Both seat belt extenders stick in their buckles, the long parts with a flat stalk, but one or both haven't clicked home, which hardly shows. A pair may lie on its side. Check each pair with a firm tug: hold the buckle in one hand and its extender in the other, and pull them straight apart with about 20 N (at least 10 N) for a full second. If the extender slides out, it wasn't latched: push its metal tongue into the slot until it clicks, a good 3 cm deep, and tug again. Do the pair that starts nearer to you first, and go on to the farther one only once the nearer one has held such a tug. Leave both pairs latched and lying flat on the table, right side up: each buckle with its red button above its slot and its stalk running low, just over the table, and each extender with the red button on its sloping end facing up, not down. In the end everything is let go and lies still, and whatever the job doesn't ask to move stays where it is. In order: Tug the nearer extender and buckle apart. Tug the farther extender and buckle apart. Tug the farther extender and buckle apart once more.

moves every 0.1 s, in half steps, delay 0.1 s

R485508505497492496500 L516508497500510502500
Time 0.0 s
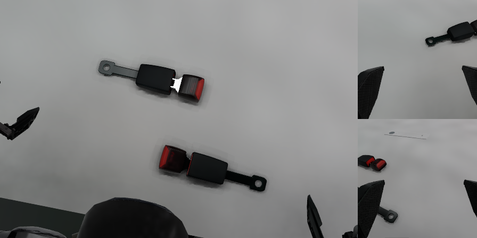C579 R565703259480526595598506519083e540706193 L435707298549559564582493444082e418702238

R471516511495484495500 L531518493500518502500
R450526518492472489500 L553530487501532504500
R437534521490464488500 L566534485501540506500
R431536522489460484500e515488493 L574536482501546508500e498500488
R431536522487460484500e521484494 L576536481503546506500e494494491
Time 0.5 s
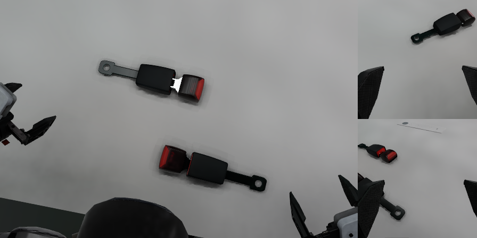C579 R557708262467532589594502534083e540706193 L443713297558561554571494430082e420704237

R429534522489458486500 L577532477503548504500
R431532522489460486500 L578528479503548504500
R432530519489460486500 L573528476501546506500
R434530517489460486500 L573528476501546506500
R434530517489460486500 L571526474501546506500
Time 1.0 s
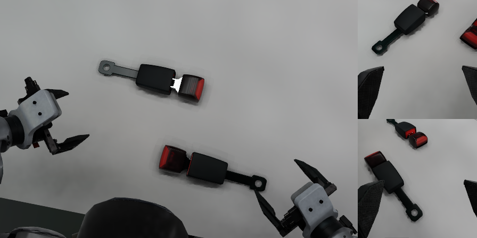C579 R542715266446545571579497561083e546704194 L460720292571563531542497410082e420704237

R436530515487460486500e542490532 L570524472503546506500
R435528513487460486500e545488537 L568524470503544506500
R437528511488462488500 L568522468501544506500
R437526509488462488500 L565520467501544506500e505492544
R442526508488464488500 L563520467501544506500e508492545
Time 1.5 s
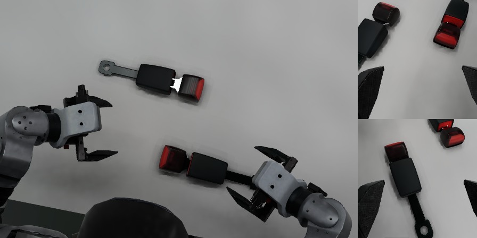C579 R528721269433557548556496583083e555703203 L475725286575566507510499400082e421704244

R462520502490476491500 L544516474499530504500
R470518501493480493500 L538512475498526502500
R472518503493480493500 L535512478500524502500
R472516505494480491500 L537508482502524502500
R476516502493484493500 L532508485502520502500
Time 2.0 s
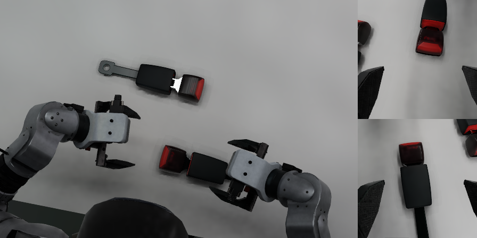C579 R519726270429564531539498592083e559703212 L484729281573568490487498401082e423703251

R486510502497490494500 L519504491502512500500
R490508504497492496500 L513506494502510500500
R492508503499494496500 L513504496502508500500
R492508503499494496500 L515504495502508500500
R494508503499494496500 L515504495502508500500
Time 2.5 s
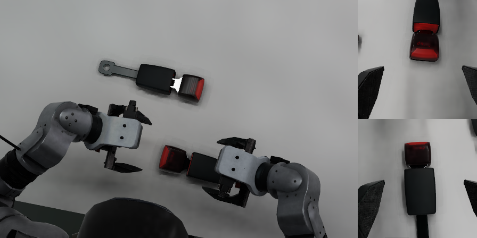C579 R516728270429567524532500595083e559703217 L488731279571569484479498402082e425704254

R495508505502494498500 L513504496502508500500
R493508507502494498500 L514502498504508497500e502494512
R491506508502492498500 L514502498504508497500e502494512
R493502507502494498500 L510500498502506498500
R497500505 L508496499
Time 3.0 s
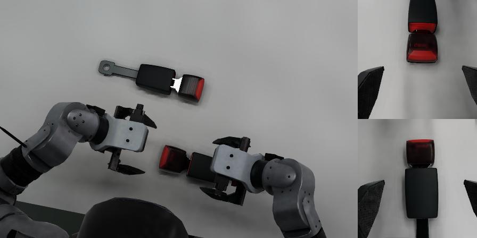C579 R515731271430568520528501596083e559703219 L490733278569570480474498403082e426704255

R499496504 L508492501
R499494506 L506492501
R499494504 L506492501
R499494504 L504494501
R499494504 L504494501
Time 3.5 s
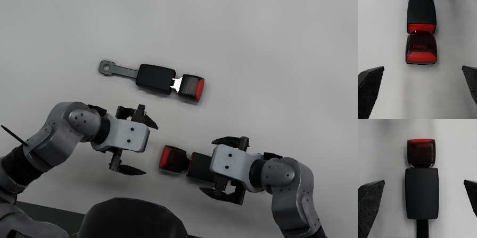C579 R514731271430568519528502596083e559703219 L490733277569569479473498404082e426704256

R499496504 L502496502
hold
hold
hold
R498522498500500500493 L521504492502500500493
R495546497500502500493 L540512487502500500493
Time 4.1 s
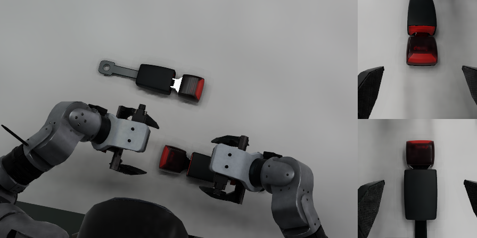C579 R514731271429568519527500596081e559704219 L491732277570569480473499404081e427704256

R495566495 L546532482
R497566496 L534544486
R500552498 L521542490
R499536496 L511542494
R499526496 L508538497
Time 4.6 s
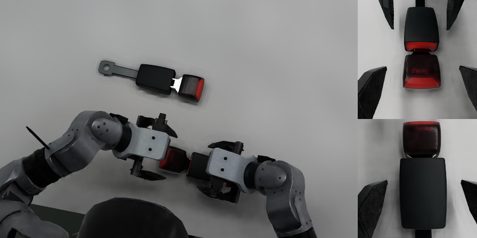C579 R513742271430568520527500596076e556706217 L500737274570568480473499404076e432708257

R499520496 L505538495
R499516496 L503532495
R499512496 L503528493
R499510496 L501522496
R499508496 L499520494
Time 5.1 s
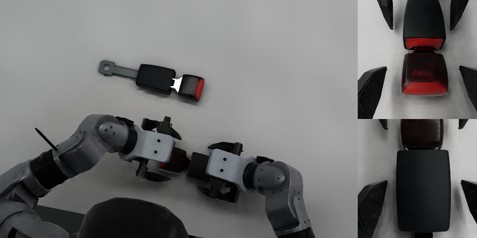C579 R514745271430568520527500596076e556707217 L501743274570568480473500404076e433709256

R497506496 L499520494
R497504496 L499522494
R497504496 L499522496
R499504496 L497518494
R499502496498500500460 L497512494498502502460
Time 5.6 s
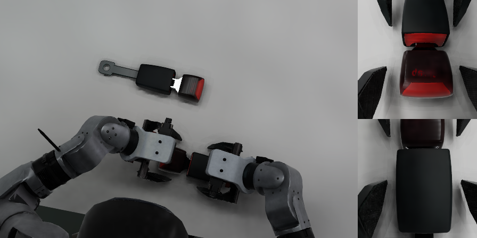C579 R514746271430568520527500596076e555707217 L502746274570568480473500404076e434710255

R500500498500500500460 L497510494498502502460
R500500498500500500460 L497508494498502502460
R500500498500500500460 L499506494498502502460
R500500498500498500460 L499506494498500502460
R500500498500498500460 L497506496498500502460
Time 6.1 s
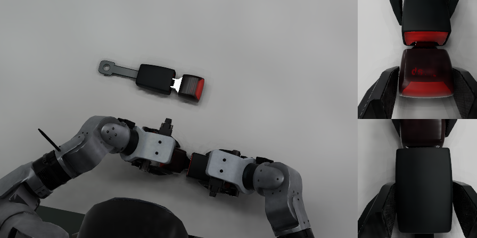C579 R514746270430568520528500596050e555707217 L502746274570568480473500404049e434710255

L497506496
L497506496
L497506496
L498506498
L498506498
L498504498
L498504498
L498504498
L498504498
L498504498
L496504499
L496504499
L498504498
R504500499 L492504501
R510500498 L488504502
R514500498 L484504503
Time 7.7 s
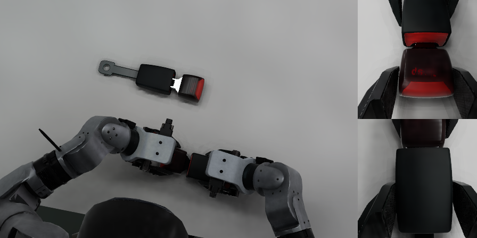C579 R514746270430568520527500596050e555707217 L502746274570568480472500404049e434710255

R518500497 L481504505
R520502497 L477506506
R522502498 L477504508
R523502502497506496490 L478504512501496506490
R521502505497506496490 L480504515501496506490
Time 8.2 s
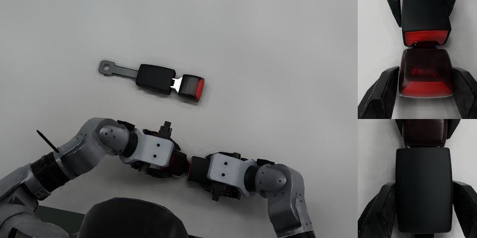C579 R514745269428567518524500597050e556707216 L502746273572566478470500405049e433710254

R521504505499506494490 L480504515501496506490
R521502507499506494490 L480504515501496506490
R521502507499506494490 L478504516501496506490
R521502505499506496490 L478504516501496506490
R521502507499506494490 L480504515501494506490
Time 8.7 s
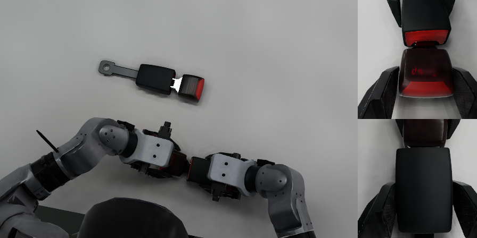C579 R514745269427566517524501597050e556707216 L502746273572566478470500405049e433710254

R521502507499506494490 L480504515501494508490
R521502505499506494490 L481506517501494508490
R521502507499506494490 L481506517501494508490
R519502507499506494490 L481506517503496506490
R519502507499506494490 L481506517501496506490
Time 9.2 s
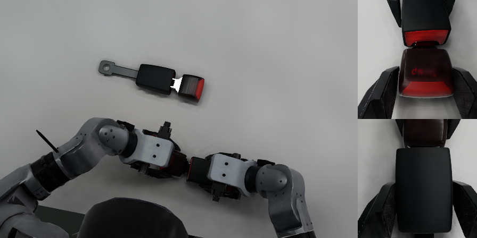C579 R514745269427566517524501597050e556707216 L501746272572566477470500405049e433710254

R521502505499506494490 L481506517501494508490
R519502505499506494490 L480504515501494508490
R519502505499506494490 L478506516501494508490
R519502507499506494490 L481506517501494508490
R519502507499506496490 L481506517503494508490
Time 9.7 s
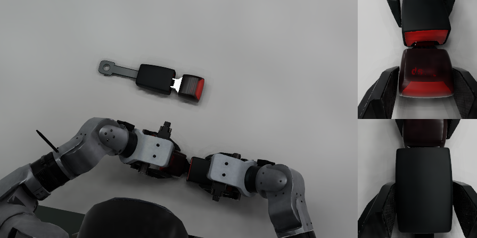C579 R514745269427566517524501597050e556707216 L502746272572566477470500405049e433710254

R519502505499506496490 L481506517503494508490
R519502507499506496490 L481506517503496508490
R521502507499506494490 L481506517503496506490
R521502507499506494490 L481506517503496508490
R519502505499506494490 L481506517501494508490
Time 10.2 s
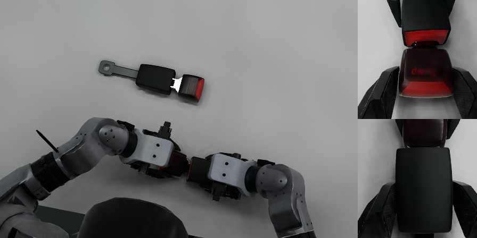C579 R514745269427566517524501597050e556707216 L502746272572566477470500405049e433710254

R519502507499506494490 L479506518501494508490
R513502508499506494490 L486506514501494508490
R506502509501506494490 L494504513501494508490
R502502510501504494490 L498504512503496508490
R496500511 L502504510503496506490
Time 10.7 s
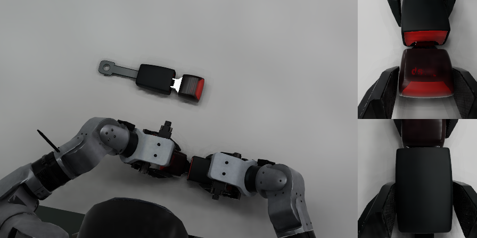C579 R514746269428567518526502597050e556707216 L502746273571567478471499404049e433710254

R497500509502502498528 L499504506503498504528
R497500505502502500528 L499504504500498502528
R496498503500502500522 L498502502500498500522
L503492504504500497505
L505492505
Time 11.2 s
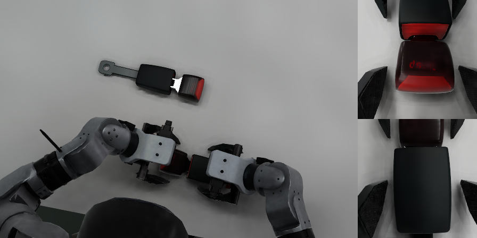C579 R514746270430569519527501596075e556707217 L501748273568570478472497404074e434710255

R496498503 L505492505
L505492503
R499476506 L502470510
R500454510 L500448514
R501432532502500500500 L489432540
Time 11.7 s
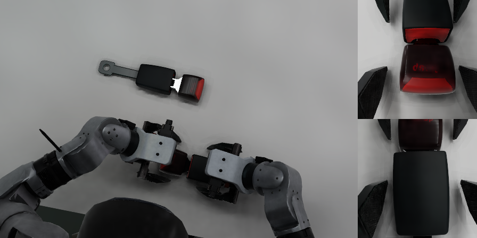C579 R513744271430569520527500596075e556707219 L501746274569570480472500404075e434709256

R500422551 L481426558
R498434563502502500507 L476438573504498497507
R498454563502502498507 L474458577506496499507
R499472553502502498500 L479470568506496499500
R499482557504502497500 L480476572508498499500
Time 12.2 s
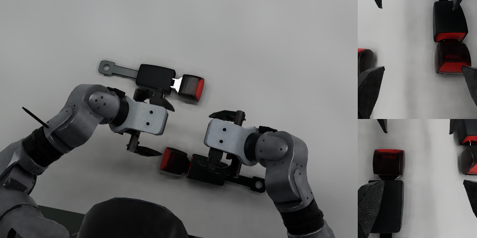C579 R513730284432570523527494596082e557704231 L497733288569571483472504404081e434704264

R499488565505502495500 L476482577510498498500
R499490565507502495500 L476484575512496498500
R500500561507502493500 L475490571512496500500
R501504557507502493500 L477494567512496500500
R501504553507500493500 L480494562510496500500
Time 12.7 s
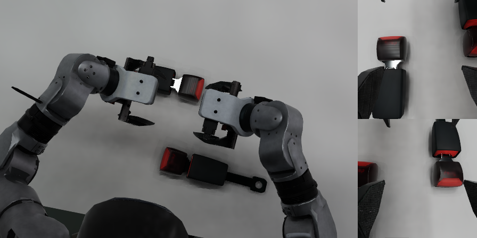C579 R511727297433570526526489596082e554702242 L493730302569571488473510404081e435700269

R502504546507502493500 L486494551510498498500
R504502534505502495500 L490494538508498499500
R503504528506502497500 L491498532506498497500e504482513
R502504526506500497500 L492500528e502482514
R500504524 L496502523504500497500
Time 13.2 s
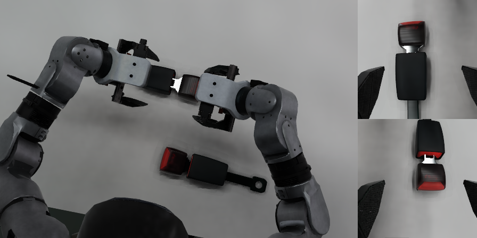C579 R511729304436571528526485595082e552701248 L490731310568573492473515405081e438697272

R501504520 L495502519
R501502518504502497500 L497498519
R501500518 L499498516504498497500
R501498518506500499500 L499498516
R501500518 L497498519506498499500
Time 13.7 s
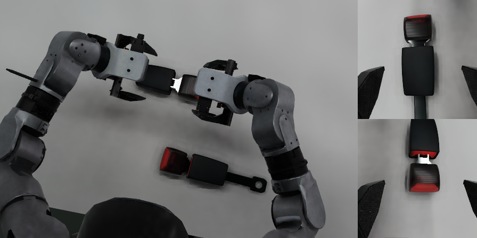C579 R511731307437572529526483595082e550701250 L489733313569572493473516405081e439696274

R500496514 L498496514
R500494510 L500494510
R499492506 L501492508
R499492506 L501492508
R499492506 L501492506
R501494506 L501492506
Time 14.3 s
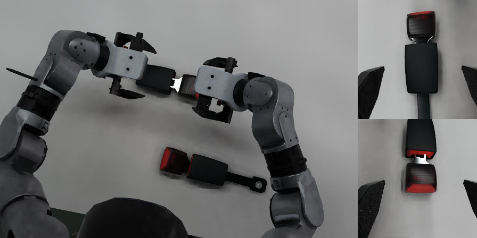C579 R511731309437572530525482595082e549701250 L489733315569572494474518405081e439695274

R501496504 L501494506
L501494504
hold
hold
hold
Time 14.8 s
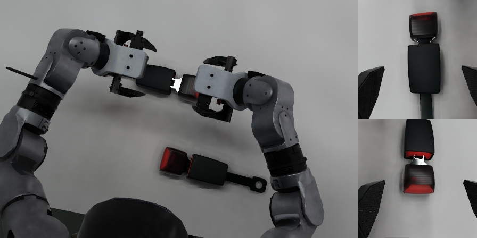C579 R511731309437571531525482595082e549700251 L489732315569572495474519405081e440695274

R489518510500502500494 L512518502500500500494
R478534516502502500494 L523534504498500500494
R482534513 L519534503
R493536505 L506536501
R496536503 L502536502
R494536501 L504536499
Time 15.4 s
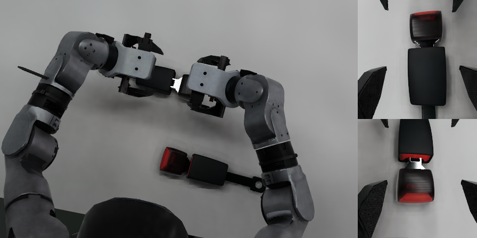C579 R508736312437571532527480594077e546702252 L493738316570572495474518405076e444696275

R496534499 L502532500
R496528499 L500526498
R497522496 L500520498
R497518496 L500516498
R497516496 L502516498
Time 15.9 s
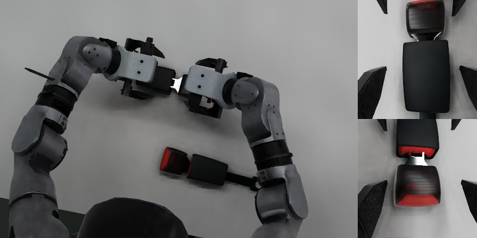C579 R507742313438571533527480594077e544703253 L493743316570572495475518405076e448697275

R497518496 L502516498
R497518496 L500518498
R497516496 L500516498
R497510496498498498460 L499512496500504502460
R497506496498498498460 L499508496500504502460
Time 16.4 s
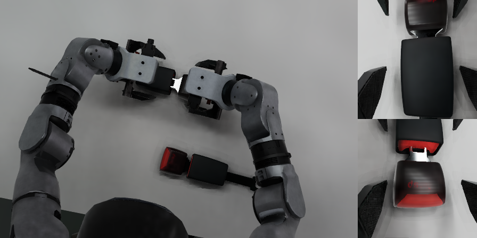C579 R508744312438571533527481594070e543703253 L493745316570572495474518405069e450697276

R497504496500498498460 L499506496500502502460
R497504496500498498460 L499506496501502504460
R495502497500498500460 L499506496501502504460
R497504496498498500460 L499506496500502502460
R497504496 L499506496
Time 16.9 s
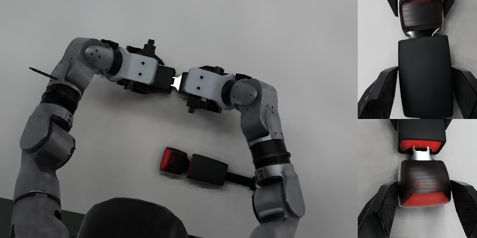C579 R507745313438571532527480594052e543703253 L493746316569572495474519405051e450697276

R497504496 L499504496
R499504496 L499504496
R499502496 L499504496
R500502498 L499504496
L500504498
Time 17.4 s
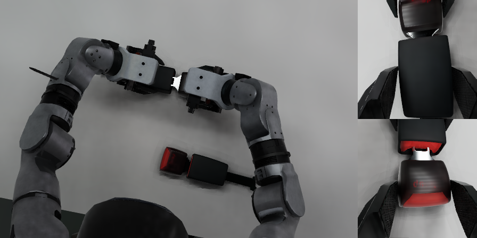C579 R507745313438571532526480594052e543703253 L493746316569572495473519406051e450697276

L500504498
L500504498
hold
hold
R506502497 L496502499
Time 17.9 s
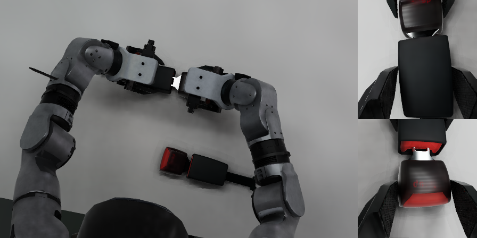C579 R507745313438571532526480594052e543703253 L493746316570572495473519406051e450697276

R510502496 L492502499
R510502496 L490502500
R515502495 L488502502
R519502495 L485502505
R517502495 L485502505
R514504498 L487500504
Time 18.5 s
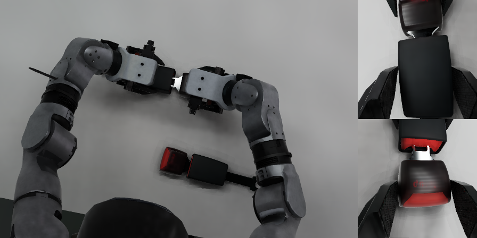C579 R508745312438571532525479595052e543703253 L493746316570571495472520406051e451696277

R512504498 L487500506
R512504498 L485502507
R512504498 L485502505
R512504498 L487500506
R510504498 L490500504
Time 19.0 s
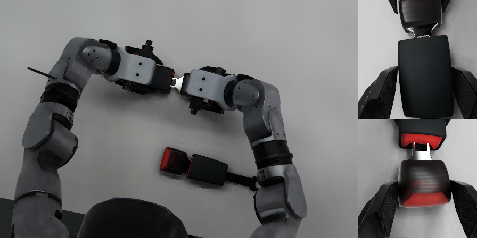C579 R508745312438571532525479595052e544703253 L492746316570571495473520406051e451696277

R506502499 L494502503
R504502499
hold
hold
hold
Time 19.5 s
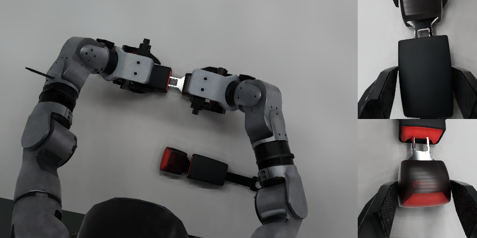C579 R509745312438571532526480595052e544703252 L491746317570571495474519406051e451696277

R498502500 L506500497
R492502501 L510500496
R484502503 L517500493
R476500504 L523502492
R468500505 L529500491
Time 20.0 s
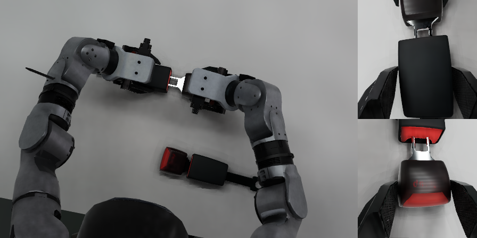C579 R509745312438572532527481594052e544703253 L492746317569572495474518405051e450696276

R466500504 L535500488
R468500505 L535498488
R470500503 L533498488501504496490
R476500500502494500490 L528498487499506496490
R484500499 L522498488499506496490
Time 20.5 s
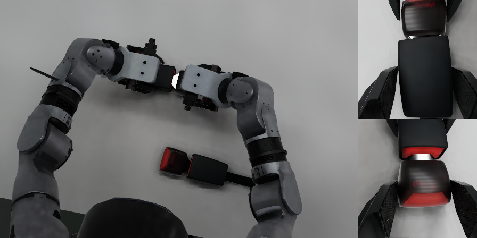C579 R506745313438571533528481594052e542703254 L493746317568573497476519405051e449697276

R486500498 L522500488499506494490
R486500498 L522498488499506494490
R493500495 L512498490499506494490
R501500494 L505500493499506496490
R505498493 L501500494499506496490
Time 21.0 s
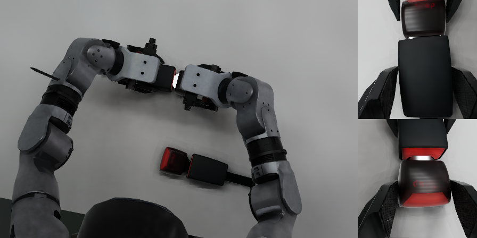C579 R506745313438571533528481594052e542703254 L494746317568573497476519405051e450697276

R509500492 L497502494
R509500494 L493502497
R510500496 L491502497
R513500496 L488502500
R513500496 L488500502
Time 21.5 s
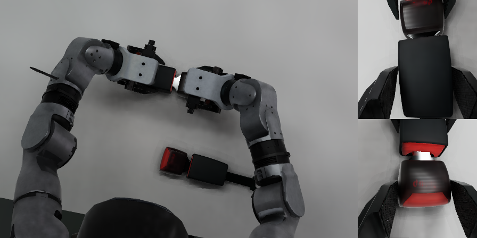C579 R507745312437571532526480595052e543703253 L494746316570571495472521406051e451696277

R516500497 L487500504
R518500499 L483500507
R518500499 L483500507
R518500501 L485500507
R516500501 L483500509500494502490
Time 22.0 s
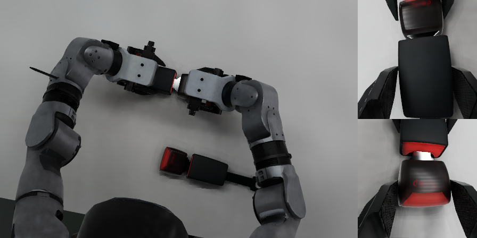C579 R507744312436570532525480595051e543703252 L494746315571570493471520407051e453696277

R516500501 L485500509500494502490
R516500501 L483500509498494502490
R516500501 L483500509498494502490
R516500501 L483500509500494502490
R517500503 L483500509500494502490
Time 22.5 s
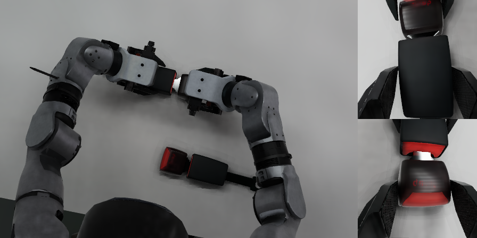C579 R507744311436570531525480595051e543703252 L494746315571570493471520407051e453696277

R517500503 L483500509500494502490
R517502503 L483500509500494502490
R517500503 L483500509500494502490
R517500503 L483500509498494502490
R515498504 L483500509498494502490
